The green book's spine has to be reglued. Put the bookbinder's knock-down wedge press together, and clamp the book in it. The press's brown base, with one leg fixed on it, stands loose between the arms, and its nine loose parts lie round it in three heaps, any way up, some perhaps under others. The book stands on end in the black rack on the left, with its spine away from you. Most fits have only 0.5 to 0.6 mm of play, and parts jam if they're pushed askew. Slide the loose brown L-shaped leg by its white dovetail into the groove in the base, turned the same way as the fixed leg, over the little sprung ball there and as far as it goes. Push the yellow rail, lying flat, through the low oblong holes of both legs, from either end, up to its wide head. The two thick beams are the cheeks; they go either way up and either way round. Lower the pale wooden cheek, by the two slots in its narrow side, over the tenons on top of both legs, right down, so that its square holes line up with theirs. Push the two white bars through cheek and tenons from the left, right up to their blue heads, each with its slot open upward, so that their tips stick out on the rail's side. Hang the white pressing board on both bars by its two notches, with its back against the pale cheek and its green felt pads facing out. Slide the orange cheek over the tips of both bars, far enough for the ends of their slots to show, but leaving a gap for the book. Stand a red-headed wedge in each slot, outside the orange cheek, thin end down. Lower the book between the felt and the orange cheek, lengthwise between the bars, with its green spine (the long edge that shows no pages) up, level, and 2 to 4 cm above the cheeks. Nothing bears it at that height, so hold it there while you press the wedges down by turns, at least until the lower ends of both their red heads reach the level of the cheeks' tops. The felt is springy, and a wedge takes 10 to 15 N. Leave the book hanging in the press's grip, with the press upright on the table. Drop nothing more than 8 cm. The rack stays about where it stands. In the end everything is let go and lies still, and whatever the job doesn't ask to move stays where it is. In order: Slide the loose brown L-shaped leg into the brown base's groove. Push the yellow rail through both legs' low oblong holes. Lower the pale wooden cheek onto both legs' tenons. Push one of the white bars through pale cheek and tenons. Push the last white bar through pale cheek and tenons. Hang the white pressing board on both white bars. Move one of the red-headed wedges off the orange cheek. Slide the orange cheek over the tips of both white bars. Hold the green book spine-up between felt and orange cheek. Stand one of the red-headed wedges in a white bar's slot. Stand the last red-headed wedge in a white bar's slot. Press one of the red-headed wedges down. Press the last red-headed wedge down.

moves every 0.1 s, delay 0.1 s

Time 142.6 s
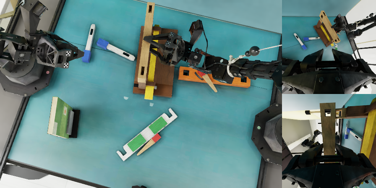C576 R505698340408501538500600497044 L460672322571566524566451442033

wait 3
R500502501499500500514
hold
R500502501
R500503501500500500492
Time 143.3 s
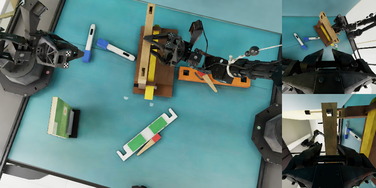C576 R505698340408501538500600497054 L460672322571566524566451442033

R501504501500500501491
R501506501500500500494
R501506501
R500508501
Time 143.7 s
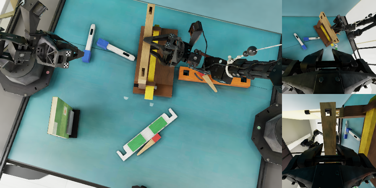C576 R504700340407501538500600497048 L460672322571566524566451442033

R500507501
R501507502
R501506501
R501506502
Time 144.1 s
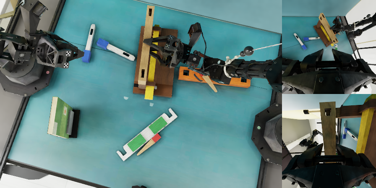C576 R504702340407501537500600497048 L460672322571566524566451442033

R501506501
R500507501
R501506501
R501506501
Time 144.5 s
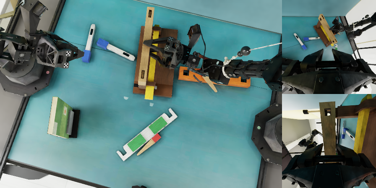C576 R504705340407501537500600497048 L460672322571566524566451442033

R500506501
R500507501
R500504502
R500502502
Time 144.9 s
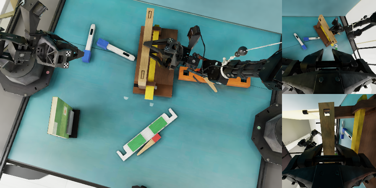C576 R505707340407501537500600497048 L460672322571566524566451442033

R500502501
R500502502
hold
R500502501
R501502502
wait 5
R500501501500500500515
R500501500500500500515
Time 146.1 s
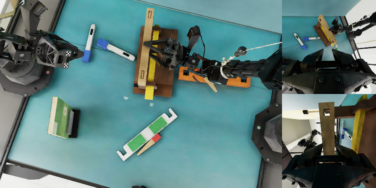C576 R505707340407501537500600497051 L460672322571566524566451442033

R500499501500500501509
R500496501
R499495500
R500496500
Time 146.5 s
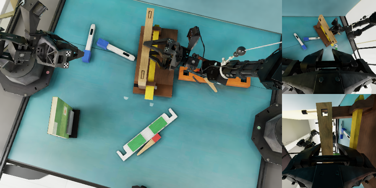C576 R505708340407502537500600496062 L460672322571566524566451442033

R500497500
R500496501
R500498501
R500498501
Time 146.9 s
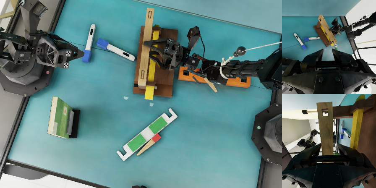C576 R505708340407501537500600497062 L460672322571566524566451442033

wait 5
R510499496 L502509501501498503510
R520499492 L504519501501496506510
R532497488 L505529503501494509506
R539494485501499499500 L504536505502492511500
R532496486 L502529505501493508500
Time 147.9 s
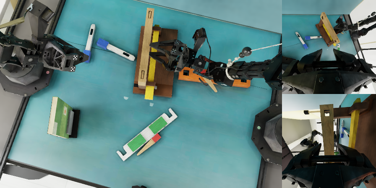C576 R511706338407500537498600497062 L462679322565571528571457444042

R526488486503496498500 L501528506501493508500
R523479484504493498500 L500531508501492509500
R524471483506491498500 L499535509500491510500
R519483487504493497500 L499526507500493508500
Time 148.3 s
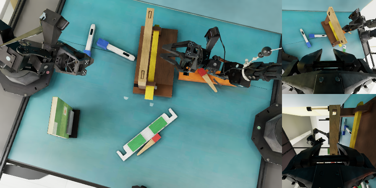C576 R519701334406498533498600501062 L462687323556576534578465449043

R520485486505493496500 L497525508500493508500
R523484481506492494500 L495529510500491509500
R526481480507491494500 L493534512500490510500
R529484479509492491500 L491536513500489511500
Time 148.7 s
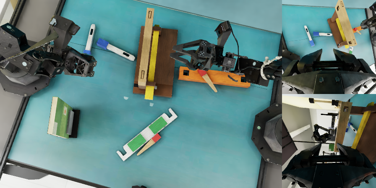C576 R526691330403498523500600508062 L462697325545581538586474455043

R532489477510492489500 L489538514500488511500
R527494480509494490500 L489532513500489509500
R529499482510496488500 L486532514500489510500
R531503481511496486500 L483533515500488511500
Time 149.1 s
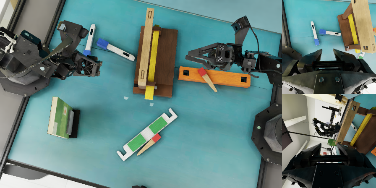C576 R536683323401503514506597522062 L460710329529585544593486466043

R526506487509498488500 L484527513500489509500
R527510488509500487500 L484524512500490508500
R531514487510501484500 L483523511500490508500
R535516490512502482500 L482522511500490507500
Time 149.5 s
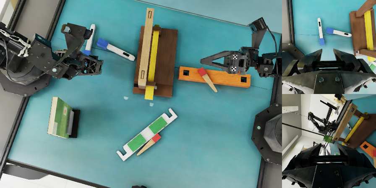C576 R546681317402516512520590539062 L455721333513588547597498477043

R536519493513504481500 L483518510500490506500
R523517496507503487500 L489511506500493503500
R520517498505504489500 L493505503499496502500
R521517499505505489500 L495501502
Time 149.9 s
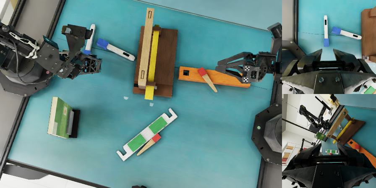C576 R556682314406529519534578552062 L451726336504588547599504485043

R522517500505505489500 L495500502
R514514502502504492500 L495500502
R511514502501504493500 L496500502
R511514502501504494500 L497500502
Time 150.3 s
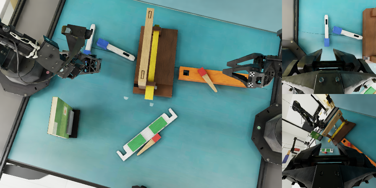C576 R563685314411537526545568558062 L451727336502588547599505486043

R511513502500504494500 L497500502
R511512503500504495500
R509513503500503495500
R509513503499503495500
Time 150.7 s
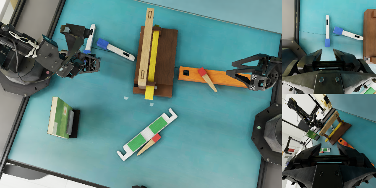C576 R566686314414540530550562560062 L450727336502588547599505487043

R509512502499504495500
R507511502499503496500
R504511502497502498500
R502510502496502499500
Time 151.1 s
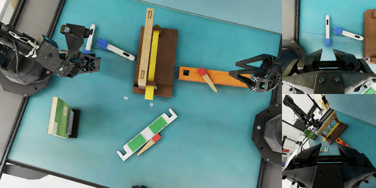C576 R569687314416543534554557561062 L450727336502588547599505487043

R502510502496502499500
R501510501496502499500
R501510502496502500500
R500508502496501500500
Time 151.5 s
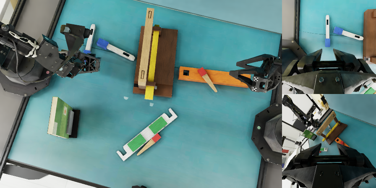C576 R569687314417544534555558560062 L450727336502588547599505487043

R499506501
R500502501
hold
hold
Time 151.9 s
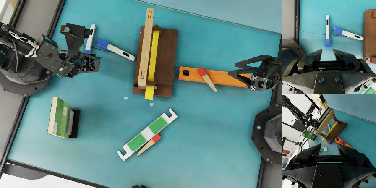C576 R569689315417545534556559558062 L450727336502588547599505487043

hold
L500509504
L501517509
L501521511501500501500
L500515508
L500512505
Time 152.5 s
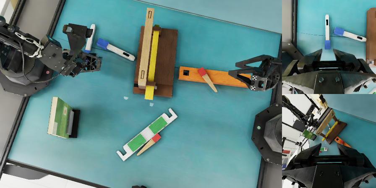C576 R569689315417545534556559558062 L451732339502588547599505486043

L499511505
L500511506
L500510506
L499509505
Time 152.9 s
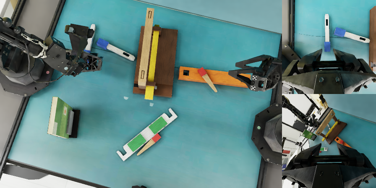C576 R569689315417545534556559558062 L451735340502588547599506486043

L500509504
L499509504
L499509504
L499506502
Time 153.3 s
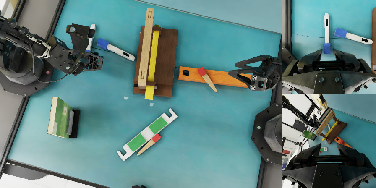C576 R569689315417545534556559558062 L451738342502588547599506486043

L500503501
hold
L498502501
L499501500
L499502500
hold
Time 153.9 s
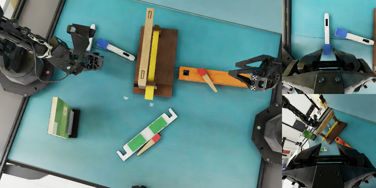C576 R569689315417545534556559558062 L451739343502588547599506486043

hold
hold
hold
L500500500500500500460
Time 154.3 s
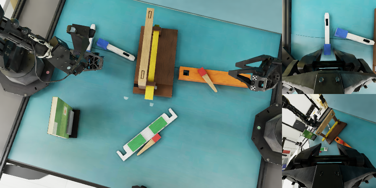C576 R569689315417545534556559558062 L451739342502588547599506486043

L500500500500500500460
L499500501500500500471
L500500500500500500477
L500499500500500500477
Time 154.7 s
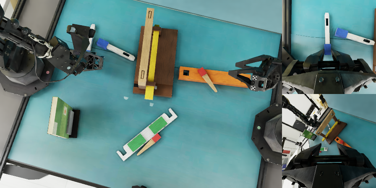C576 R569689315417545534556559558062 L451739343501588547599506486023

L500500500500500500477
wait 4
L500490500
L500480500
L500468499500501500490
L503460498499503500490
L505465493496510500490
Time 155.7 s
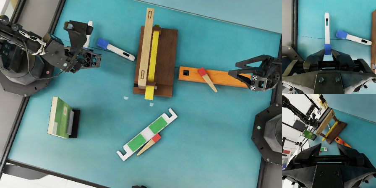C576 R569689315417545534556559558062 L449732343500588548599508485023

L506472488494515501490
L506480486493518501490
L507484486493519501490
L507487485493520500490
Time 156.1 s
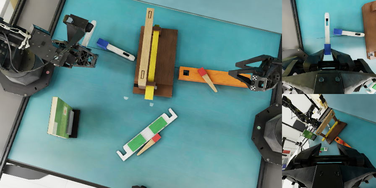C576 R569689315417545534556559558062 L449724341504590543595510470023

L506488485493521499490
L506489485494521498490
L504491486495521499490
L503492486496521499490
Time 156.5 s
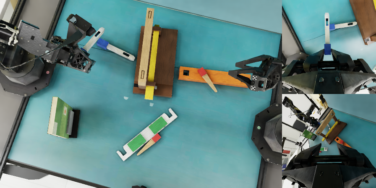C576 R569689315417545534556559558062 L449720336514594533582508443023

L503492485496522498490
L504492485496522497490
L504492485497522497490
L504492485497522496490
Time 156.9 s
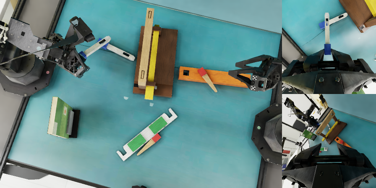C576 R569689315417545534556559558062 L449717332522595524565505424023

L505492484498522495490
L505492485498522495490
L506491484498523494490
L506490484499522494490
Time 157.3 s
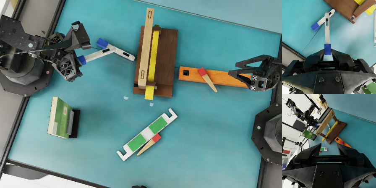C576 R569689315417545534556559558062 L449715328531594515542501409023

L507490485499521493490
L508489486500521493490
L509489485501521492490
L512488485501520491490
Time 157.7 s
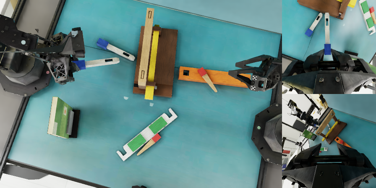C576 R569689315417545534556559558062 L450713325539592508520500402023

L514488485502521491490
L519490487501516493490
L521493490500509495490
L522492492499505496490
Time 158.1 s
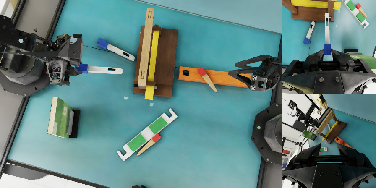C576 R569689315417545534556559558062 L454710321547588500495502400023

L522490494499503496490
L518490495499502495490
L517491496499501496490
L517491496499501497490
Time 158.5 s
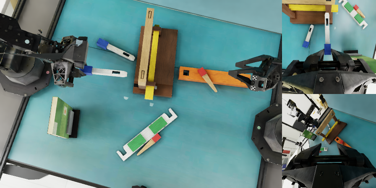C576 R569689315417545534556559558062 L457711320548588498492502400023

L518490496499500497490
L518490496499500496490
L519491496499501496490
L516490496499501496490
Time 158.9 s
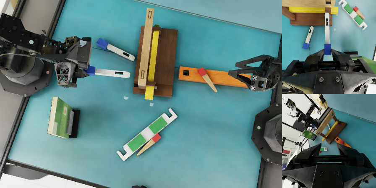C576 R569689315417545534556559558062 L459711320547588498492502400023

L513490497500500497490
L511490497499500497490
L510491497499500497490
L510491496499501496490
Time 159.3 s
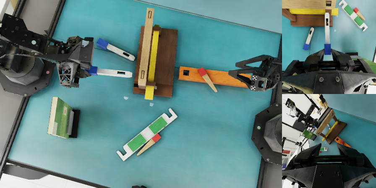C576 R569689315417545534556559558062 L461711320547588499492503400023

L510491496499501496490
L507493497
L505495498
L502498499
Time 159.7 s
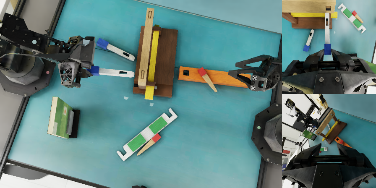C576 R569689315417545534556559558062 L463709319550587498492502400023

hold
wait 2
L502500499501501500490
L504500499
L506500498502501500490
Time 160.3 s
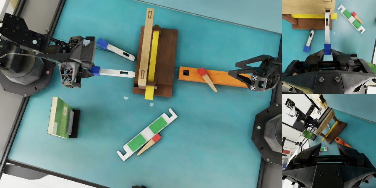C576 R569689315417545534556559558062 L464708319550587498491502400023

L507500499503501500490
L505499499
L502499500
hold
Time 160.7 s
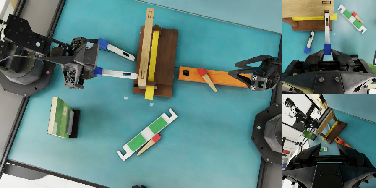C576 R569689315417545534556559558062 L466709319550587499490505401023

hold
hold
hold
hold
hold
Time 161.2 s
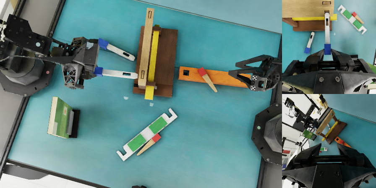C576 R569689315417545534556559558062 L466708319550587500490505401023

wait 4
L501500500
hold
L503500500
L504500500501500499490
L505500500
L505500499
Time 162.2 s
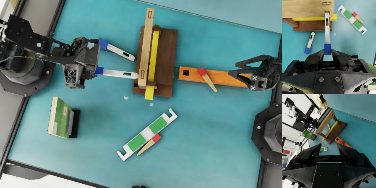C576 R569689315417545534556559558062 L467708319550587500490506401023

L506500500
L506500499
L508499499
L509499499
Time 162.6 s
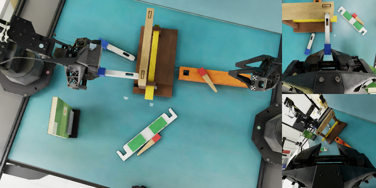C576 R569689315417545534556559558062 L468708318550586500490506401023

L507499500
L506500500
L508500500
L508500500
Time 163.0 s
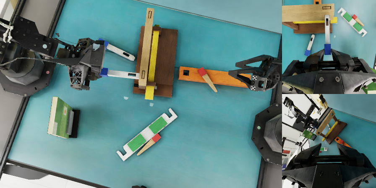C576 R569689315417545534556559558062 L470708318550587500490506401023

L509499500
L509499500
L509499500
L509499500
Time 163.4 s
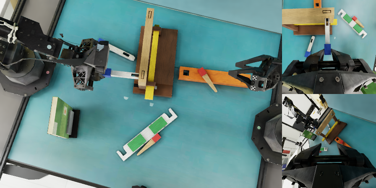C576 R569689315417545534556559558062 L473709318550587501490506401023

L509499500
L509499500
L509499500
L509499500
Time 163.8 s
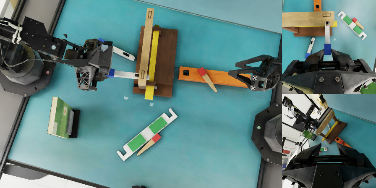C576 R569689315417545534556559558062 L475709318550587500490506401023

L509499500
L509499500
L509499500
L508499500
